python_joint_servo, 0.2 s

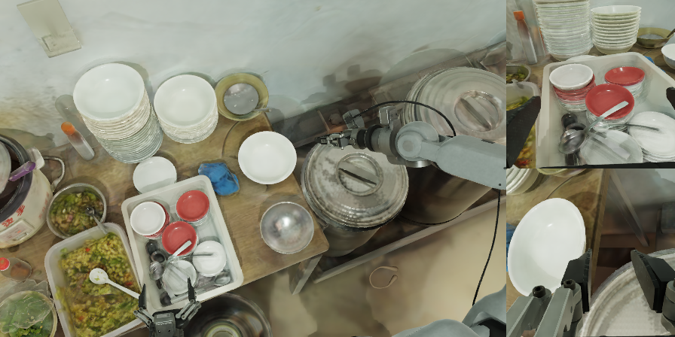R joints -119 -31 69 98 139 -18 7, 621 -218 117, 58 41 -70, 12 -89 -43, 37. L joints 98 -63 -70 -135 -40 32 26, 421 318 175, 93 -28 -25, -29 -96 2, 100. Camera 162 212 1280, 36 -17 -92, -42 -91 0
right.servo_j([-2.073, -0.547, 1.204, 1.713, 2.423, -0.308, 0.128])
right.gripper.move(0.037)
left.servo_j([1.704, -1.108, -1.229, -2.349, -0.697, 0.559, 0.459])
left.gripper.move(0.100)

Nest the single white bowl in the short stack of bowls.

right.servo_j([-2.185, -0.679, 1.250, 1.635, 2.512, -0.255, 0.106])
right.gripper.move(0.036)
